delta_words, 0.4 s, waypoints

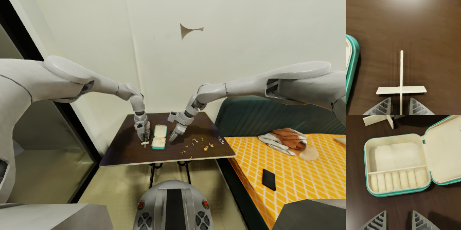R -6 507 498, -41 91 9, 20 -1 98, 24. L -206 558 532, 0 100 0, -98 0 -20, 17. Base. Camera 580, 1 52 85, 100 -1 0

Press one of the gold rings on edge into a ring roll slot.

R right 23 down 3 near 12 tipnear 1 ccw 7 tipright 5 open 2 L up 47 away 2 tipaway 0 open 1 B500500500
